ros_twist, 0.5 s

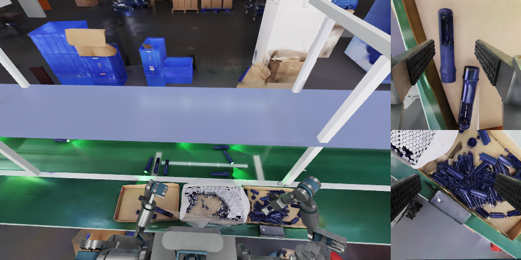R 334 -410 217, 20 6 -98, 59 -80 7, 92. L 338 344 88, -1 27 -96, 97 -23 -7, 54. Camera -58 -16 1302, 67 4 -74, 4 -100 -1

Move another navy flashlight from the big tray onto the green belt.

right_twist: {linear: {x: 0.000, y: 0.000, z: 0.000}, angular: {x: 0.00, y: 0.00, z: 0.00}}
right_gripper: {position: 0.093}
left_twist: {linear: {x: -0.016, y: 0.003, z: -0.001}, angular: {x: 0.00, y: 0.01, z: 0.05}}
left_gripper: {position: 0.056}
